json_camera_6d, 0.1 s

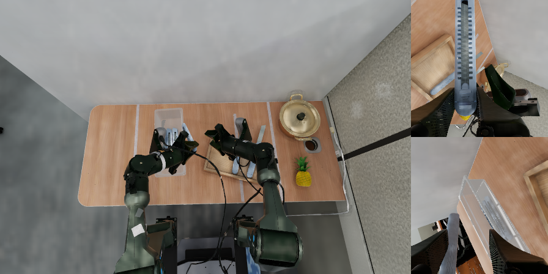R 21 3 805, -71 -25 66, 35 68 64, 45. L -42 35 754, 65 -25 72, 30 -78 -54, 24. Camera 931, 0 -32 -95
{"right": {"position": [0.021, 0.003, 0.805], "rotation": [0.611, -0.686, 0.395, 0.352, 0.682, 0.641], "gripper": 0.045}, "left": {"position": [-0.042, 0.035, 0.754], "rotation": [-0.698, -0.569, 0.434, 0.300, -0.783, -0.545], "gripper": 0.024}}

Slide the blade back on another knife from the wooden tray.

{"right": {"position": [0.050, 0.012, 0.823], "rotation": [0.635, -0.747, 0.197, 0.504, 0.594, 0.627], "gripper": 0.046}, "left": {"position": [-0.068, 0.035, 0.777], "rotation": [-0.661, -0.680, 0.317, 0.502, -0.715, -0.486], "gripper": 0.000}}
